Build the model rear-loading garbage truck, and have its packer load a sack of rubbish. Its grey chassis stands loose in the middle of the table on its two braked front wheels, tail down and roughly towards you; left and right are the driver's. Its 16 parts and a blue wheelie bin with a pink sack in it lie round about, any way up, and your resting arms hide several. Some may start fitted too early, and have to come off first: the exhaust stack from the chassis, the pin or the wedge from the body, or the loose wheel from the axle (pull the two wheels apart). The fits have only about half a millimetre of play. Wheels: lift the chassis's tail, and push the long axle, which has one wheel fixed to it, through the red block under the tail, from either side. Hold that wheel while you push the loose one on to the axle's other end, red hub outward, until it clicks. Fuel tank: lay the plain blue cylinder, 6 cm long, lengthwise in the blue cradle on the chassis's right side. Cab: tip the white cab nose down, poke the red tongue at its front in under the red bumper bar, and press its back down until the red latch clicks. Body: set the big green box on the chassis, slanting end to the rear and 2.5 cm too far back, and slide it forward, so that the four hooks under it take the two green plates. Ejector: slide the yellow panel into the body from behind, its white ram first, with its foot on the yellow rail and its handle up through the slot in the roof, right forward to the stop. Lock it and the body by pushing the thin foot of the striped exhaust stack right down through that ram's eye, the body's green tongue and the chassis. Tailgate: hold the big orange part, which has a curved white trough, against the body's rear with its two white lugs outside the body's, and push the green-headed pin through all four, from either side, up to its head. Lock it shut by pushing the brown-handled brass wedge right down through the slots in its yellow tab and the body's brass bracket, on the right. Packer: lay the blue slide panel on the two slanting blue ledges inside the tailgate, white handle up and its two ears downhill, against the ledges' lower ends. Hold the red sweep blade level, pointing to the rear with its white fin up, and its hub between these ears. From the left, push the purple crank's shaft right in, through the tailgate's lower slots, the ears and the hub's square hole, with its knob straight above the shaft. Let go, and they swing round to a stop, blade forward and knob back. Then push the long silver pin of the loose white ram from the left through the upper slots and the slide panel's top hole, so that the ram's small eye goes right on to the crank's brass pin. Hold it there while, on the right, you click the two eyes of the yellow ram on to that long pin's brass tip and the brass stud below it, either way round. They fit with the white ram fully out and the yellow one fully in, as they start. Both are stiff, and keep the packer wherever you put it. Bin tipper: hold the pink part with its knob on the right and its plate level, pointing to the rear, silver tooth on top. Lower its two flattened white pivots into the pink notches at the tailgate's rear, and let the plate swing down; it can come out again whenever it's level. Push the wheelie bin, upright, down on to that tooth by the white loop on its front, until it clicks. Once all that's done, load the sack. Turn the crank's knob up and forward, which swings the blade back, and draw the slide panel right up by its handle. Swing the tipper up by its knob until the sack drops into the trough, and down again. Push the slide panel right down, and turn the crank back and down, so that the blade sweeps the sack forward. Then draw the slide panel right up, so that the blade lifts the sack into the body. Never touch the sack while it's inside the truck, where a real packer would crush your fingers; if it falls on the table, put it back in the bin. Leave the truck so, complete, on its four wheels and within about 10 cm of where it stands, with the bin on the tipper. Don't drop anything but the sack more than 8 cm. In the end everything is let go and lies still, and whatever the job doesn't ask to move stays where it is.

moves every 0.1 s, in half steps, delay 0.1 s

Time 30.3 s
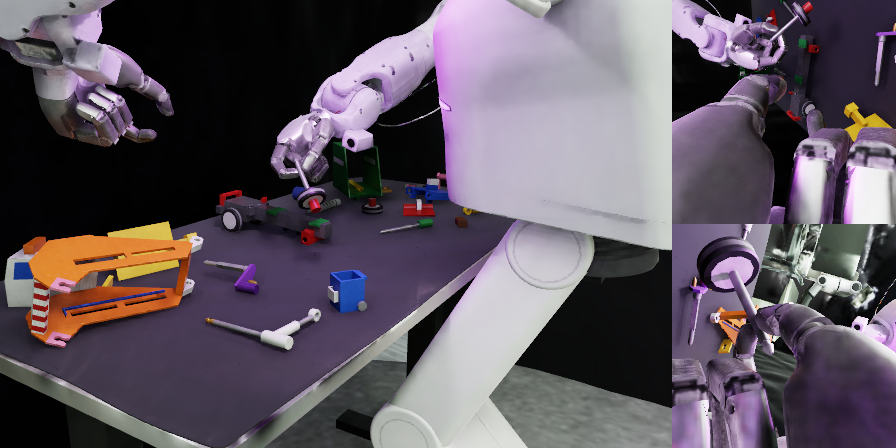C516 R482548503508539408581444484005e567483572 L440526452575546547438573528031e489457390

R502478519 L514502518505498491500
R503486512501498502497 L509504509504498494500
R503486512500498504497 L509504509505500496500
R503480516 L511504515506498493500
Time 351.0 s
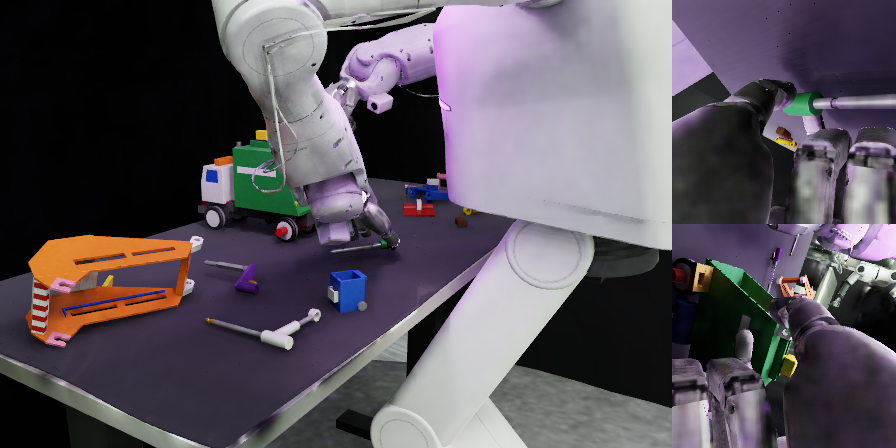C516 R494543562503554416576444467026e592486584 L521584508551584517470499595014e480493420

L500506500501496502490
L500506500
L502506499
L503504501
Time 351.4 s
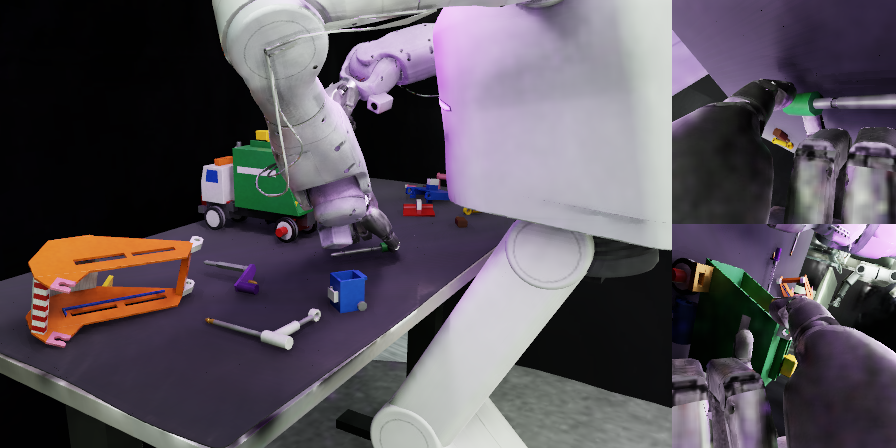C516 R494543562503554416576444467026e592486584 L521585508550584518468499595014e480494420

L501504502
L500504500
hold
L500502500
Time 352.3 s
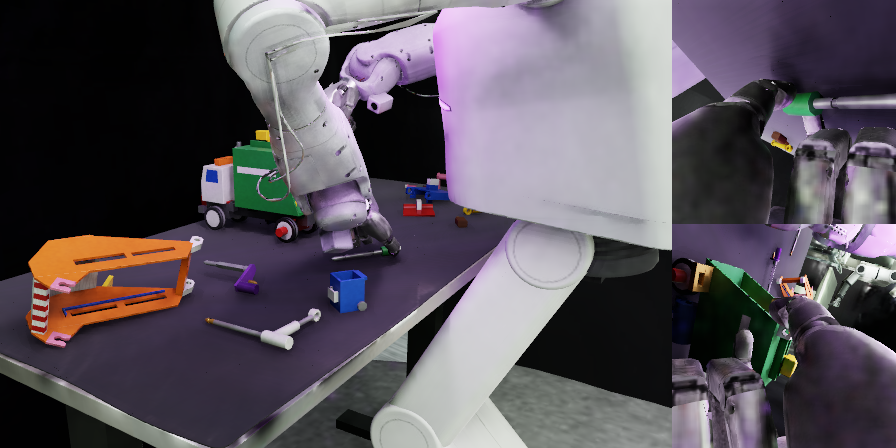C516 R494543562503554416576444467026e592486584 L522586508550584518468499595014e481495420

hold
L500500500502500499519
L500500500502500499519
L500500500500500500515
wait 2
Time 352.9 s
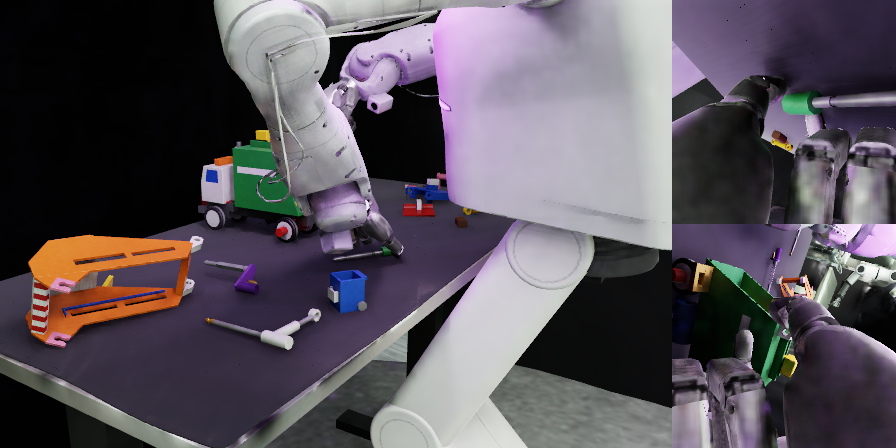C516 R494543562503554416576444467026e592486584 L522586508550584519468498595029e481495420

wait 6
L493490499
L487478495
L477464493499498503500
L472454491
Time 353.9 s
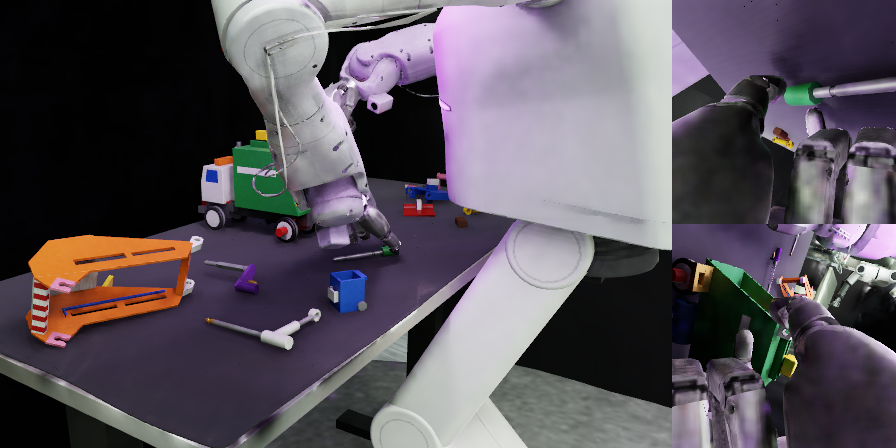C516 R494543562503554416576444467026e592486584 L519582507550585518468498595029e480492418

L483468497494498516500
L499488503490500526500
L506492504489500529500
L508494503489500529500
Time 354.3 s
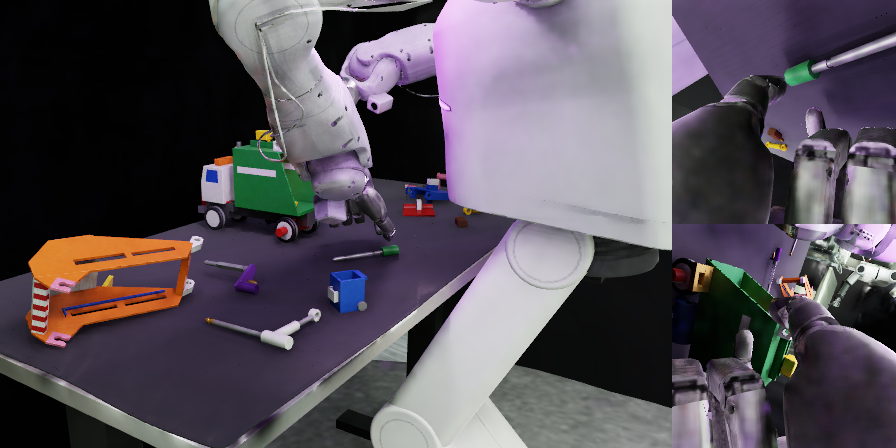C516 R494543562503554416576444467026e592486584 L518578507536593513467499595029e479487417

L503496503495500518500
hold
hold
hold
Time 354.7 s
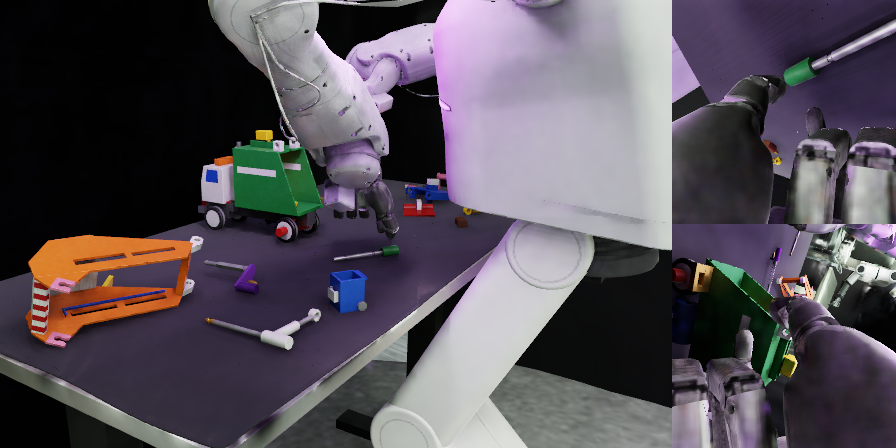C516 R494543562503554416576444467026e592486584 L518577507528595511468499595029e478485419

L503502501500500500508
L503506501500500500508
L503508501
L503506501
L503506501499502498500
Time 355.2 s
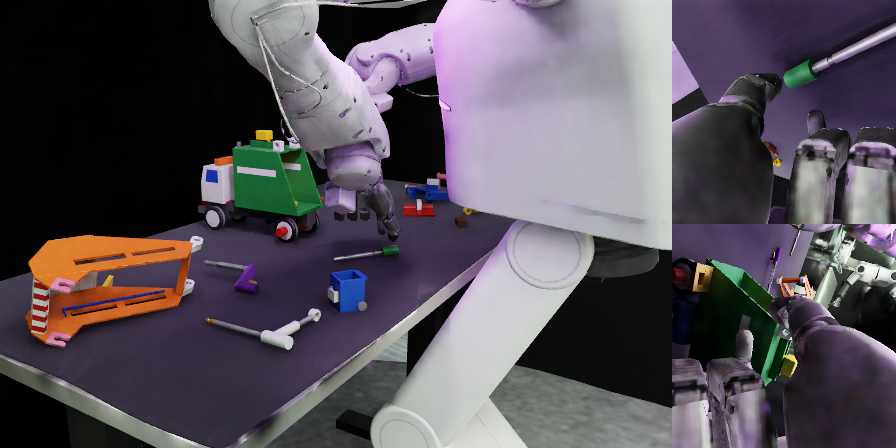C516 R494543562503554416576444467026e592486584 L519578507528595510468499595035e478486420

L503504501
L503504501
L503506501
L503508501
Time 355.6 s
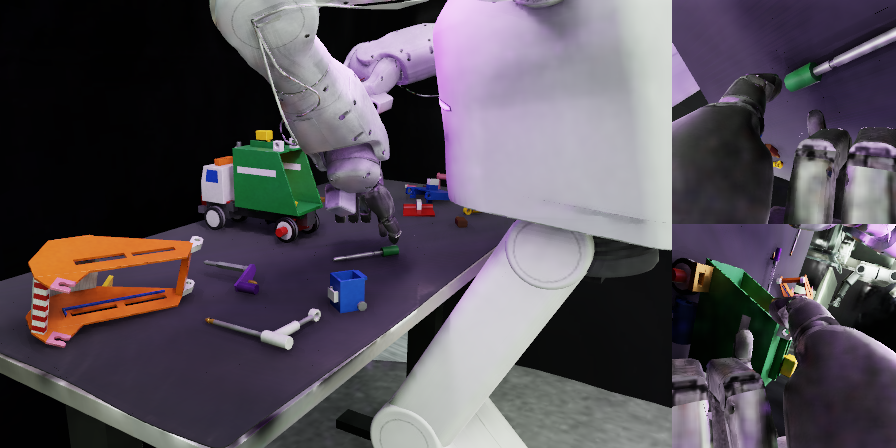C516 R494543562503554416576444467026e592486584 L519579507529595510469500595035e478486421

L503508501
L503506501
hold
L503504501
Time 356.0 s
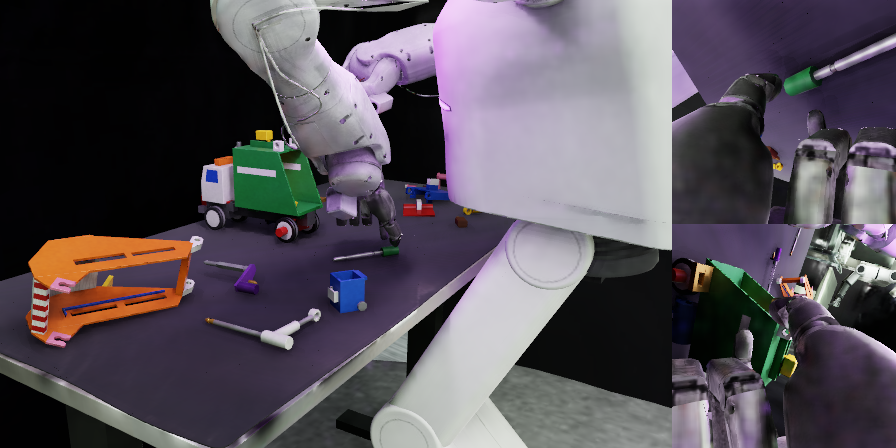C516 R494543562503554416576444467026e592486584 L520581507529595510469500595035e479487421

L503506501
L503508501
L503508501
L503508501
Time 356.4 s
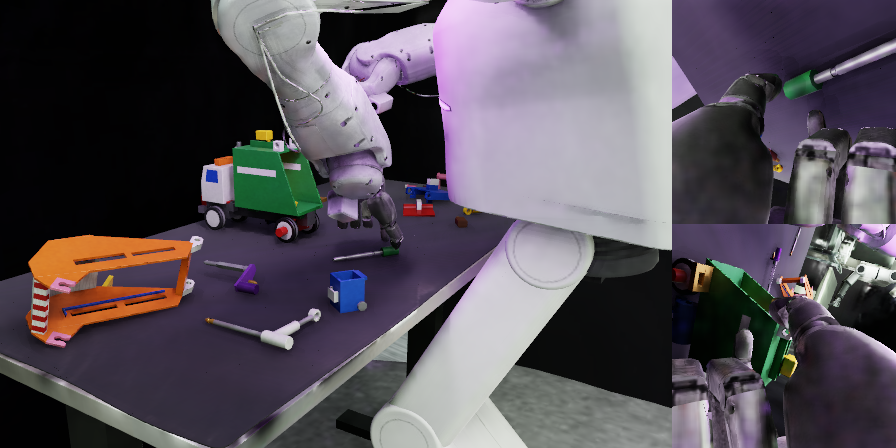C516 R494543562503554416576444467026e592486584 L520582507529595510469500595035e479488422

L500504500
L500504500
L503506501
L503508501
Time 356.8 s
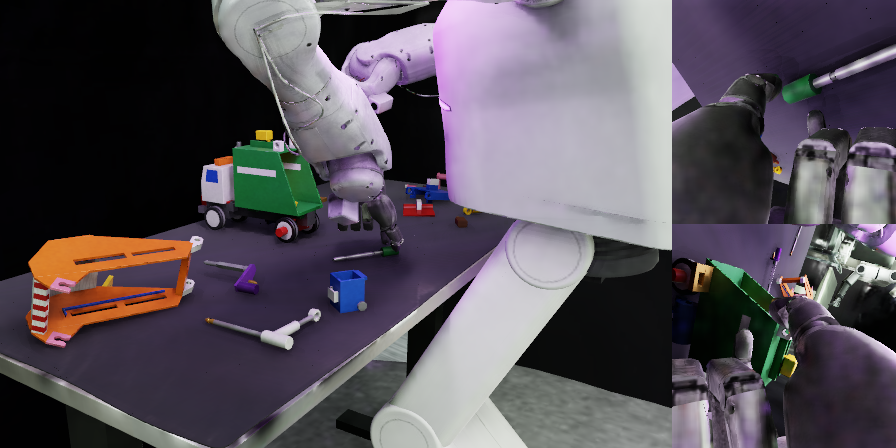C516 R494543562503554416576444467026e592486584 L521583508529595510469500595036e479489423

L503508501
L503506501
hold
L500502500
